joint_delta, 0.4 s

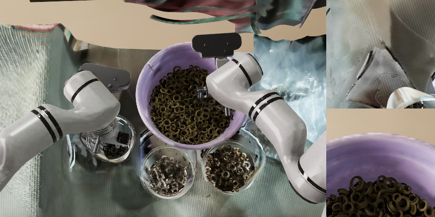R joints 65 117 -111 -28 -140 -59 207, 460 -122 57, 24 1 -97, 5 -100 1, 15. L joints -60 -103 134 59 117 76 -216, 345 120 82, 0 0 -100, -25 -97 0, 23. Camera 113 12 1063, 30 -1 -95, -4 -100 0

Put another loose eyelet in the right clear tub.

R487488498453496471520494 L497514494525495517489499
